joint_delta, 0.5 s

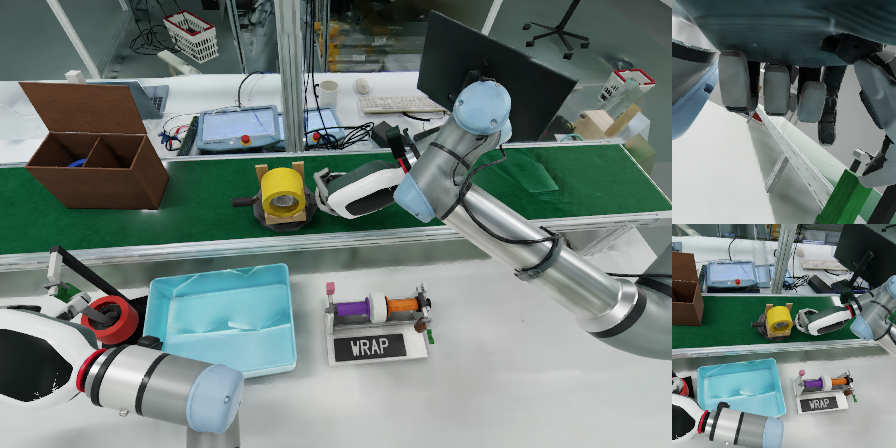R joints 59 -40 81 -188 -152 -208, 652 19 258, 68 54 -50, -62 79 0, 20, tips 27 96 186, 29 132 191, 32 113 125, 3 132 142, -23 143 118. L joints -3 -118 -109 182 67 -70, 335 467 268, 78 38 -50, -41 91 4, 41, tips -21 90 196, -24 144 201, -19 114 125, -3 124 104, 16 127 84. Camera 154 25 818, 56 -4 -83, 1 -100 6

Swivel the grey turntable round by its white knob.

R479479557445516477490i500500500m500500500 L500500500500500500507t500501500i500499500
